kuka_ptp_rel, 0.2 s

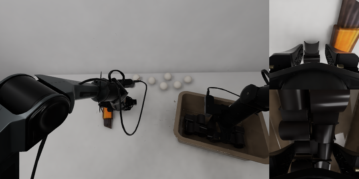R joints -2 106 -46 20 33 -91, 288 -267 29, 5 17 -98, -95 30 1, 80. L joints -29 123 -73 23 28 -55, 404 106 25, 36 4 -93, -8 100 1, 45. Camera 17 31 586, 66 1 -75, 0 -100 -2

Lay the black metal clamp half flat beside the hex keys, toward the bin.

R: PTP_REL {A1 -0.75, A2 -6.26, A3 -4.18, A4 -2.99, A5 10.26, A6 4.06}
R: GRIP(69.9)
L: PTP_REL {A1 0.69, A2 -5.07, A3 2.76, A4 -8.47, A5 3.77, A6 13.04}
L: GRIP(47.9)
